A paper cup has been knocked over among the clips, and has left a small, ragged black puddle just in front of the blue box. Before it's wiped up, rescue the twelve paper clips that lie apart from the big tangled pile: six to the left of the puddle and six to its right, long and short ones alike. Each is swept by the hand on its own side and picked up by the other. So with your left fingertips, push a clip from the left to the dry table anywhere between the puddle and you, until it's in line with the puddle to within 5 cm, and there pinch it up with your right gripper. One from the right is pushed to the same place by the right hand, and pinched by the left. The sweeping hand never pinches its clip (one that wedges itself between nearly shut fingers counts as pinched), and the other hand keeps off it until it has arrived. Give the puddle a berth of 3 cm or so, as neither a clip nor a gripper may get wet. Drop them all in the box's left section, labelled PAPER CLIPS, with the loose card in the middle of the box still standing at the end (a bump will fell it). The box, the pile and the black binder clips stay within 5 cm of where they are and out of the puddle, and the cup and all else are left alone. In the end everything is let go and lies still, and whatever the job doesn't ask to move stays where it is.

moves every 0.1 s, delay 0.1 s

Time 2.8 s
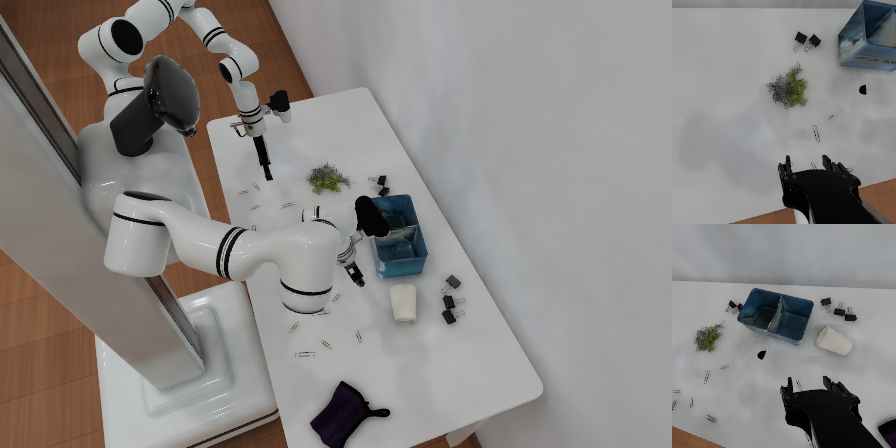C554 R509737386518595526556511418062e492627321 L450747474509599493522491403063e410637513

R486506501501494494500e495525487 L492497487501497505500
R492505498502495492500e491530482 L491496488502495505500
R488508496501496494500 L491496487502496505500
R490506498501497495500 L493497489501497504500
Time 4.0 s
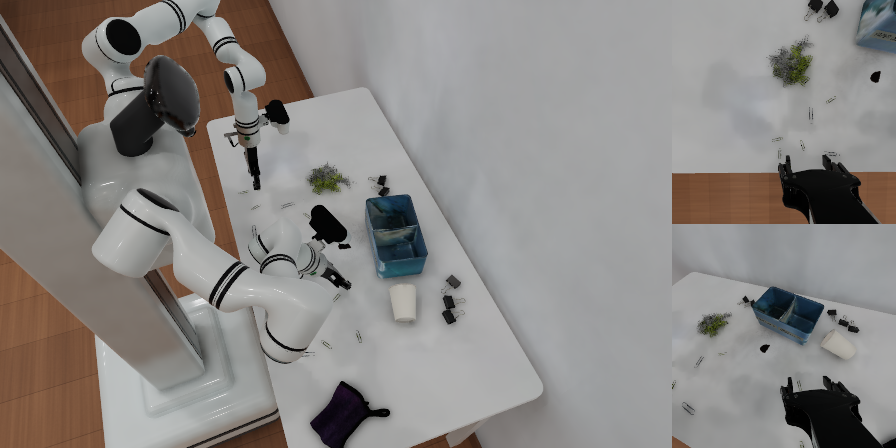C554 R502741385534588531568500426062e486646312 L441744464494600498535500406063e422639507

Re497503496
hold
hold
hold
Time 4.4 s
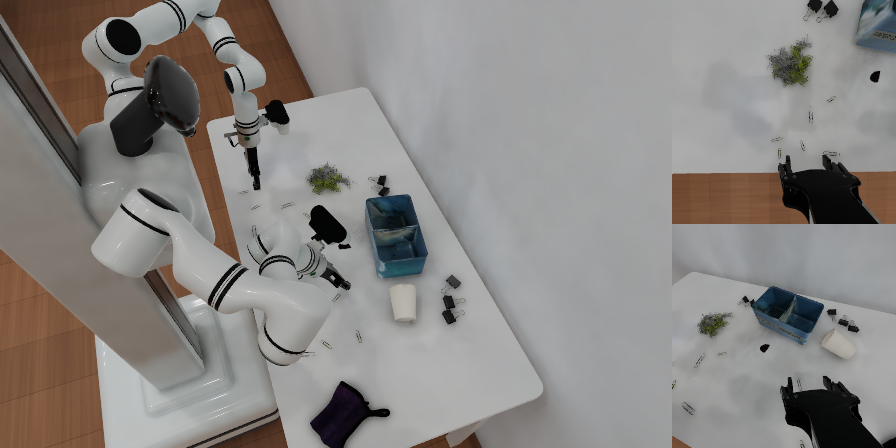C554 R502741385534588531568500426062e485647312 L442744464494600498535500406063e422639507

hold
L501501499e502501499
L504502498500502501500e504501498
L507503497499506501500e506502496
L510505495499509500500e508503494
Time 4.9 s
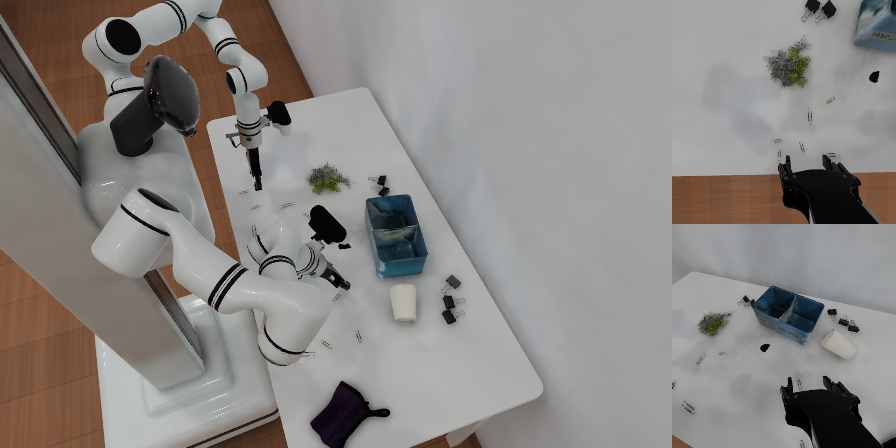C554 R502741385534589531568500426062e485647312 L443745463493600498531500405063e424640506

L513507492498511500500e511504492
L516508490498514500500e513505490
L518508489498516500500e515506488
L519509487498517500500e516506486
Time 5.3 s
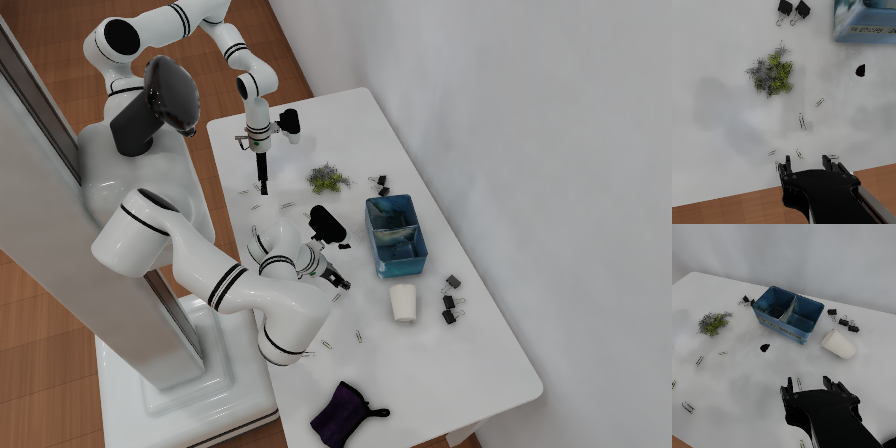C554 R502741385534589531568500426062e485647312 L449747461493600497515498401063e427641503

L520510486498518500500e517506484
L522510485497519499500e517506483
L522509484497519499500e516506482
L522509485498519499500e516506481
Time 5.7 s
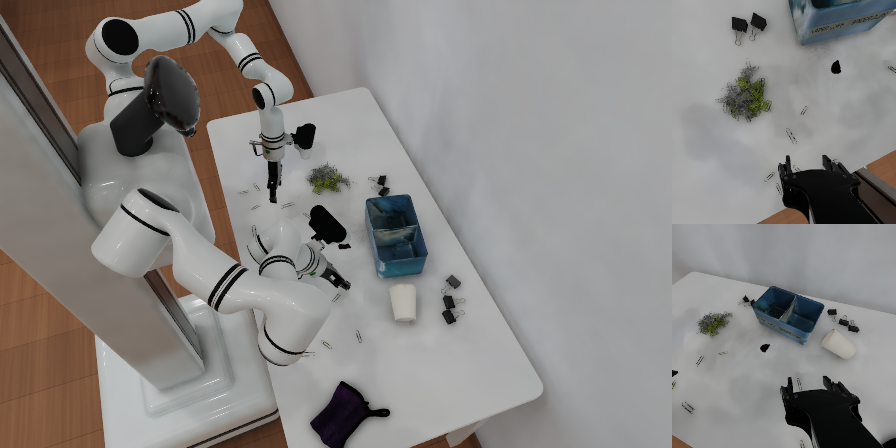C554 R502741385534589531568500426062e485647312 L459751456494600496484495401063e435644496

L522509484498519499500e516506480
L521508484499519498500e515505480
L519508485499518498500e513504481
L517507486499517499500e511504482
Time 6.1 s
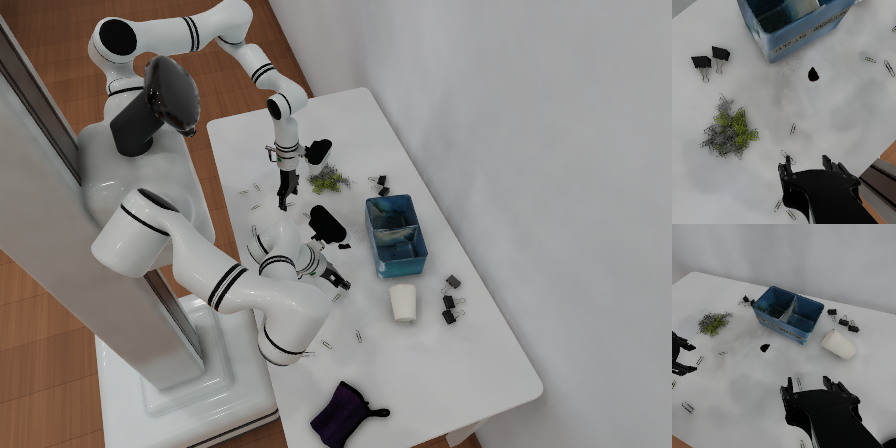C554 R502741385534589531568500426062e485647312 L468755451495600496457494410063e440645489

L516506488499515499500e510503484
L514505489499512498500e508502486
L511504491499510498500e506502489
L508503493500508499500e504502491
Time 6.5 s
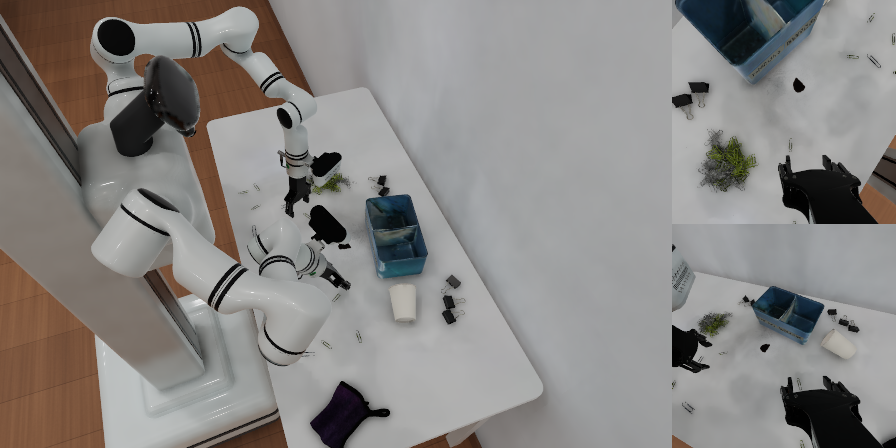C554 R502741385534589531568500426062e485647312 L474757447497600496441495420063e444647483

L504502496500504500500e503501494
L501501498e501500498
hold
hold
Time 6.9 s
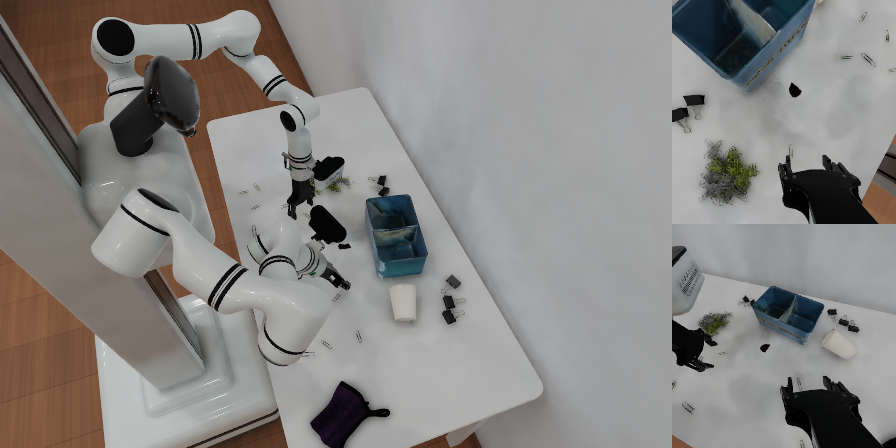C554 R502741385534589531568500426062e485647312 L476757447497600496438495422063e445647481

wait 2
L499506500
L499512500
L499517500
L499518499e494520496
